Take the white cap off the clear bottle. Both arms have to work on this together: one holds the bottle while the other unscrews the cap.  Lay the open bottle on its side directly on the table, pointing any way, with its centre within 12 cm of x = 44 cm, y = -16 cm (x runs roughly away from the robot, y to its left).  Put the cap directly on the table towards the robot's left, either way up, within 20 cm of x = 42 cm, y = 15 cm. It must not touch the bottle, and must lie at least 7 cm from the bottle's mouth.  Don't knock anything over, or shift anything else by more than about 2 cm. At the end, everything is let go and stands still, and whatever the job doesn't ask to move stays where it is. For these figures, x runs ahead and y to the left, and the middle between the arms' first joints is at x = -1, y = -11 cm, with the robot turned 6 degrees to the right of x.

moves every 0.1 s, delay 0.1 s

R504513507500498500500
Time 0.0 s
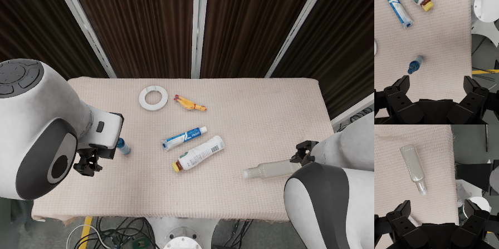C566 R567637273502600499486499401085e550552158 L443637292498600501486501401085e428553173

R509525513500496500500
R513535518500495500500
R510521512500497500500
R508517512501497500500
R509521513501495500500
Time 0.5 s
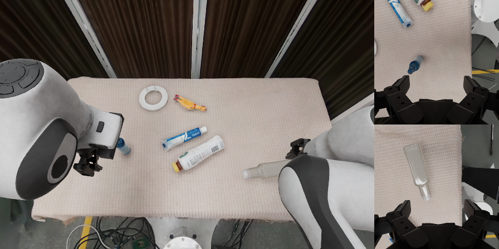C566 R571648278502600499493499400085e553548168 L443637292498600501486501401085e428553173

R512533518500495501500
R509524512500497501500
R508518512501497500500
R508520513501495500500
R512533517500495500500
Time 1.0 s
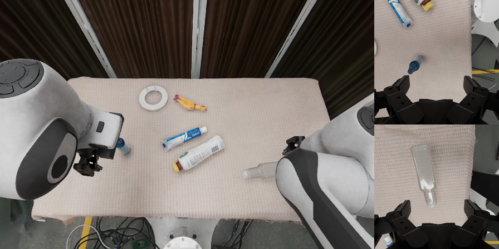C566 R576661285501600500501500400085e555546180 L443637292498600501486501401085e428553173

R509524513
R507519511500497500500
R506521511501495500500
R509532513500495500500
R507525511500497500500
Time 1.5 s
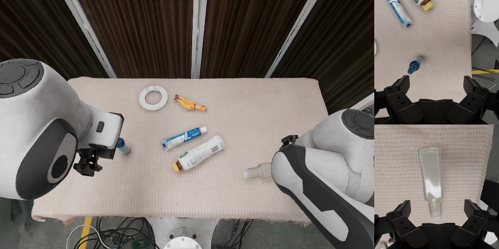C566 R581676291501600499509499400085e558545195 L443637292498600501486501401085e428553173

R503515508500498501500
R501513504501497501500
R502518503
R502517503501498500500
R500510503
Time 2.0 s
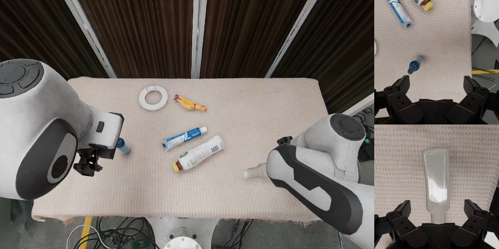C566 R582684293500600499513499401085e560546206 L443637292498600501486501401085e428553173

R500507502
R501508502500499500500
R501508502
R501508502500499501500
R501507502
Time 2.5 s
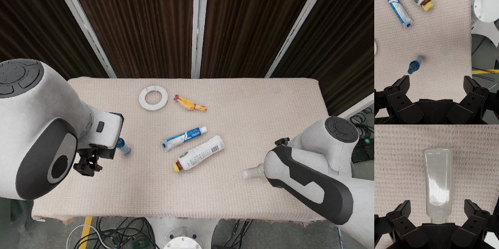C566 R582688293500600499515499401085e561547210 L443637292498600501486501401085e428553173

R501505502
R500502502
hold
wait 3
R500515499
R499530498
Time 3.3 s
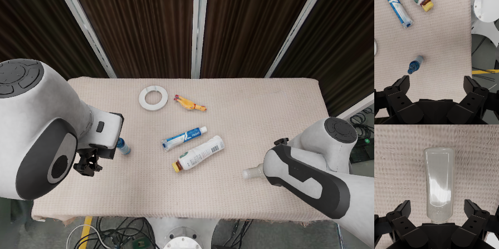C566 R582690294499600499515500401085e561548215 L443637292498600501486501401085e428553173

R499535497
R498528499
R498520499
R499516499
R499514499
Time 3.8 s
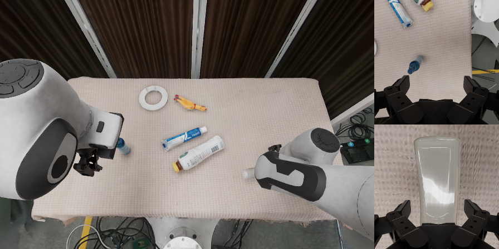C566 R581705292500600499515499401085e562551225 L443637292498600501486501401085e428553173

R500505501501499500460
R500501501500499500460
R500500500500500500460
R500500499500500500460
R500500500500500500460
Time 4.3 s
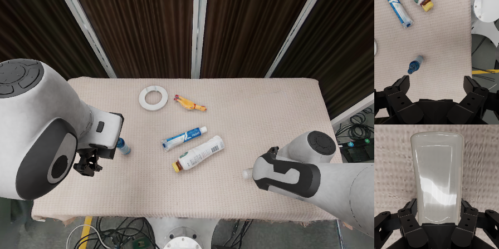C566 R581706292500600500515500401056e562553227 L443637292498600501486501401085e428553173

R500500500500500500460
R500500500500500500460
R500500500500500500460
hold
hold
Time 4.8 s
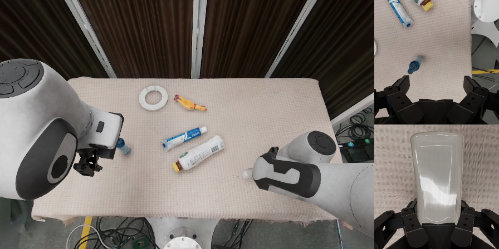C566 R581706292500600500515500401056e562552225 L443637292498600501486501401085e427553173

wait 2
R499485500 L515499500501500495479
R498470500 L530499499501500490479
R497461499 L537499499502501488482
R493467497499500505490 L534499499502500488493
R489476498498500510490 L535499500502500488500
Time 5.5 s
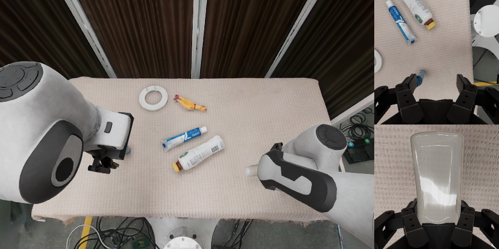C566 R580693292498600500515500401056e561548216 L456636291513599503486505401064e424553173

R487478500498500512490 L533499499501500488500
R484477502498500512490 L534499499502500488500
R479479501498500512490 L534498500502500488500
R479483501498500512490 L534499499502500489500
R477485502498500513490 L534499499502500488500
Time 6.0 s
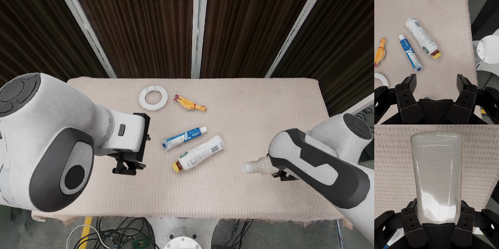C566 R572683292477597496515500401056e560546208 L474635290533594506487511401064e419554174

R474487501498500514490 L535499500502500488500
R475487502499500513490 L534499500501501488500
R474489502499500512490 L534500500501500489500
R473490501499500513490 L534500502502500488500
R473491501498500513490 L534501500502500488500
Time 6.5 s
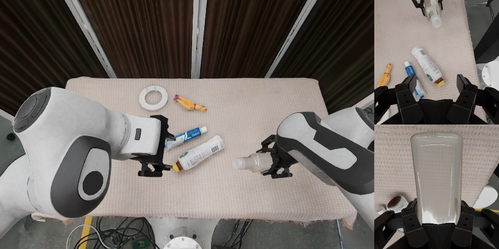C566 R559677292456590493515500401056e560546208 L492634290552585508490516402064e415552179

R474492503498500513490 L534504501502500488500
R474492503499500513490 L533506502502500488500
R475492503499500511490 L531507502502500489500
R485495502500500507490 L519504502501500493500
R488495502500500506490 L513505503500500497500
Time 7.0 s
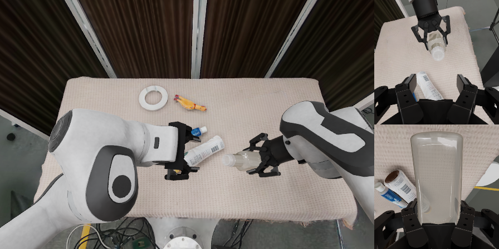C566 R547673293441580491515499401056e560546210 L507637290567573510493520402064e412550188

R488496502499500507490 L512507502
R487495501499500507490 L514509503500500498500
R489496503500500505490 L511508503
R491496502500500504490 L508504502
R492497501500500504490 L507504502501500499500
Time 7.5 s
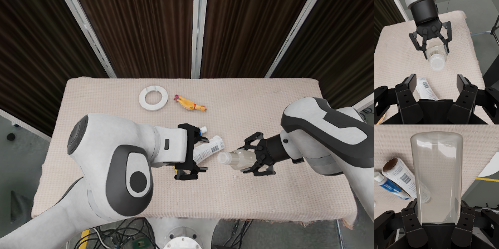C566 R543672293434574490514499401056e560547212 L512640290569572509493519402064e415548194

R493497502500500504490 L507504502
R493498502500500503490 L507505502e509497506
R493497502500500503490 L507504502500500499500e509497505
R493497502501500503490 L506502502
R495498502 L502502501
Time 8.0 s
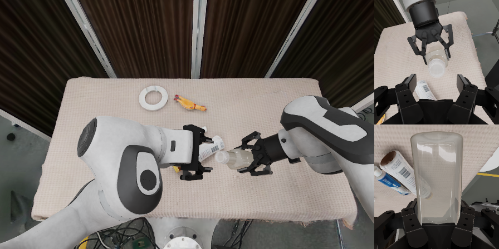C566 R540671293431571490514499401056e560547212 L515642290570571510493520402064e417547196

R498500502
hold
R498500501
hold
hold
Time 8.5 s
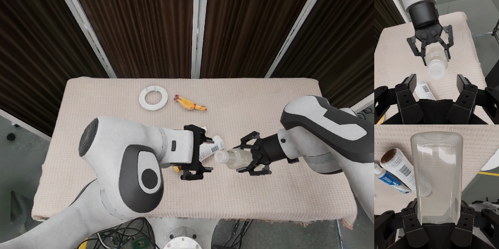C566 R539671294430571490514500401056e560547213 L515642291570571510493520402064e418547197

hold
hold
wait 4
L508507501500500500490
L516514502500500500490
L516515503500500500493
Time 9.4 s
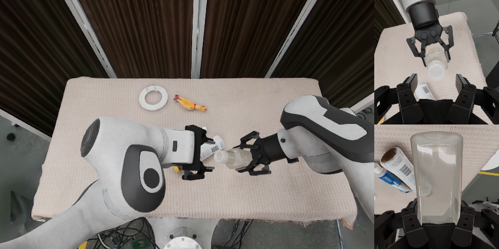C566 R539671294430571490514500401056e560547213 L518645291570571509493520402054e419546199

L511510503
L504503502
L503503500
L502502501500500500460
L501500501500500500460
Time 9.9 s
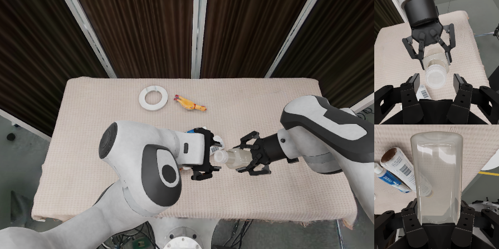C566 R539671294430571490514500401056e560547213 L522648291570571510493520402050e424545204

L500500500500500500460
L500500500500500500460
L500500500500500500467
L500500500500500500467
L500500500500500500467
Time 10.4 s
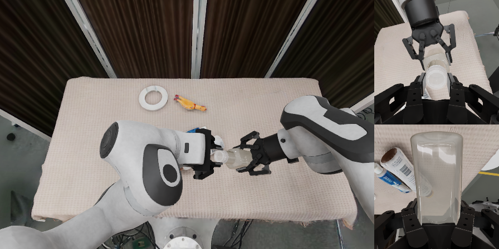C566 R539671294430571490514500401056e560547213 L522648291570571510493520402033e424545204

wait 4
L500500500485485497490
L500500500470469495490
L500500500465465495490
L500500500466466495490
L500500499466466495490
L500500499465466495490
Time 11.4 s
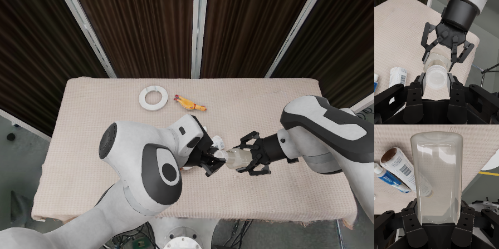C566 R539671294430571490514500401056e560547213 L522648292571570510551460424033e425545203

L501500499465466495490
L501500499466466495490
L501500499466466495490
L501500499466466495490
L495494498480481497490
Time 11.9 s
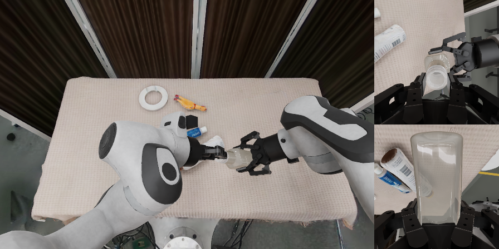C566 R540671294430571491514500401056e560547213 L521648292571570511570429507033e425545201

R498498499 L490489497495496500490
L486485496
R502502501 L484485497
R503503500 L491493497
R502501500 L496499498
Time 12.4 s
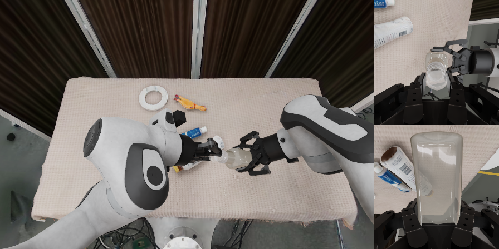C566 R539670294430570490514500401056e560547212 L516642291570570510569429512033e422546196

hold
hold
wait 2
R497504500501498496490 L485501498499498504490
R494509499502496493490 L469503496498497508490
R490512499503495491490 L461502494497496510490
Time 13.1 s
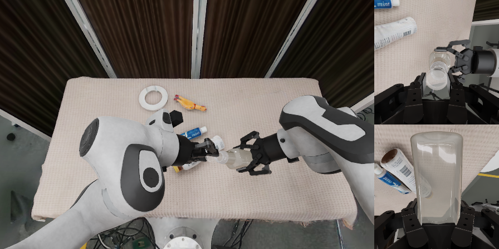C566 R539672294434574489517501402056e559547212 L510643291566574511573433515033e421547192

R491512498503496491490 L464507494496496509490
R494510499503497491490 L468514497497497509490
R493510498503496491490 L468518498497497509490
R492511498503496491490 L468517498497496509490
R492512499503496491490 L470518498497496509490
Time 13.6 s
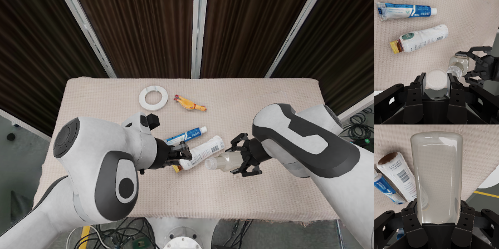C566 R534678293447584489526503403056e557547211 L492650290552585511581447524033e421549184

R493511499504496491490 L470520498497496509490
R493510499504496491490 L470521499497497509490
R493511498503496491490 L471521500497497509490
R493511498503496491490 L472521500496496509490
R494512500503496491490 L471522500497496509490e518497505
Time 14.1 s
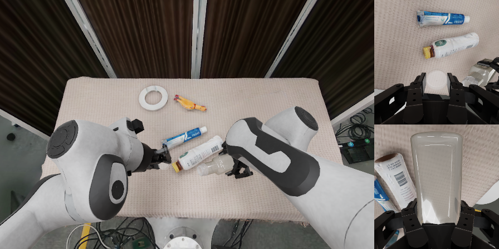C566 R531683293462592490534504406056e554547211 L477661289538592509587462532033e427549183

R495513499503496491490 L470521500497496509490
R495514499503496491490 L470522499497496509490
R496513500503496491490 L473524500497496509490
R496513500503496491490 L476526501497497509490
R497513500503496491490 L476527501497497509490
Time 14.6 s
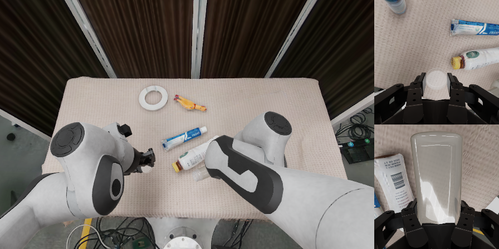C566 R528689293478597493543503410056e552547214 L462673289522597506589478540033e434547190

R497514500504496491490 L479529501497496510490
R497514499504496491490 L482531500497496510490
R497514500503496491490 L485533500497496509490
R499514500503497492490 L488533502498497508490
R499515501503497493490 L492534502498497507490
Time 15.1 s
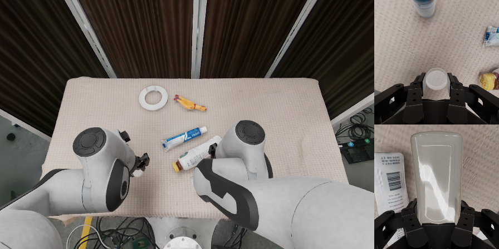C566 R527696293494600498550501413056e549549218 L453689289506600502588494547033e438545208

R499515500502497493490 L496533501498497506490
R499516500501499496490 L497530502499499504490
R499516501 L497527502
R501514501 L500520501
R500511501 L500514501
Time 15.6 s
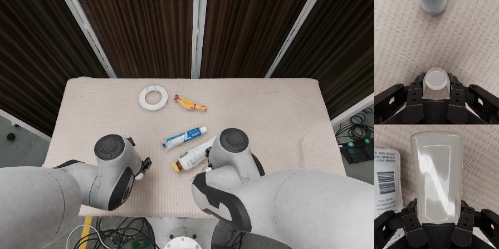C566 R527704292500600499552499414056e548551224 L452704289500600500587500549033e437547229

R499506502 L499506502
R500505501 L499505501
R500503500500500500514 L499503500500500500521
R500502500500500500511 L500501500500500500521
R499501500500500500511 L500500501500500500521
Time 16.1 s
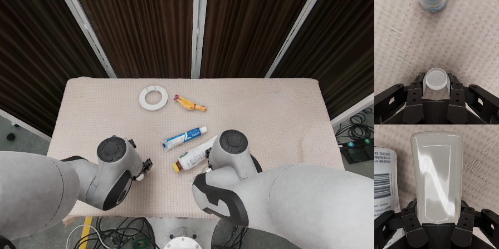C566 R527705293500600499552500415061e547553227 L452707289500600500587500549040e435548234

R499501500500500500506 L500500500500500500514
L500500500500500500505
hold
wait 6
R500477500 L500478500
R500455500 L500455500
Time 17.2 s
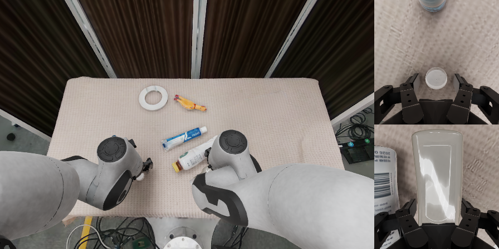C566 R527704293500600500552500415067e548551223 L452705290500600500587500549055e437548227

R501438498 L500438498e527489404
R501442496 L502438496
R501472497 L499471498
R500494498 L497494501
R500506498 L499506500
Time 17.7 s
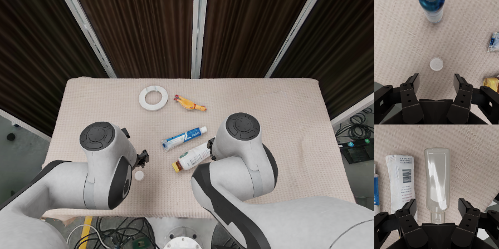C566 R527682293500600499552499415067e551546205 L452684289500600500587500549055e443546199

R500502500 L499502501
R500497500
R500498499
hold
hold
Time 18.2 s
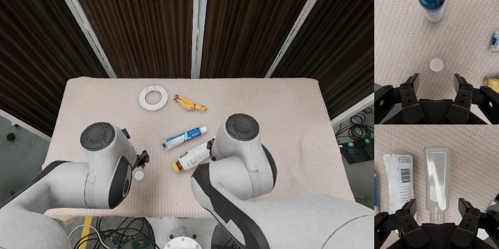C566 R527683293500600499552500415067e551546206 L452684289500600500587500549055e443546201

hold
hold
hold
hold
hold
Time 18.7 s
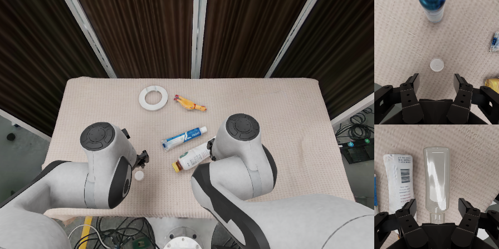C566 R527683293500600499552500415067e551546206 L452684289500600500587500549055e443546201

hold
hold
hold
hold
hold
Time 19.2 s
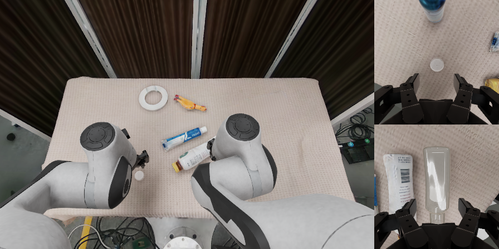C566 R527683293500600499552500415067e551546206 L452684289500600500587500549055e443546201

hold
hold
hold
hold
hold
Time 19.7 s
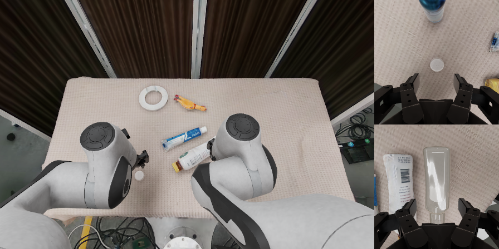C566 R527683293500600499552500415067e551546206 L452684289500600500587500549055e443546201

done
